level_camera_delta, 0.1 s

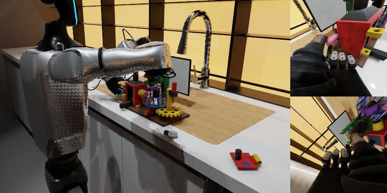R 12 166 861, 53 73 44, 5 49 -87, 25, tips -6 -76 142, -5 -116 143, 3 -82 91, 19 -84 92, 32 -91 85. L -54 310 1037, 99 -13 10, 12 99 6, 23, tips -3 84 137, -2 122 139, 6 89 85, 19 95 85, 32 100 78. Camera 378, 0 33 94, 100 0 0

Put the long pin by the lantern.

R500500500500500500502t500499500i500501500 L493500509500499500504t500501500i500499500m500500500r500500500
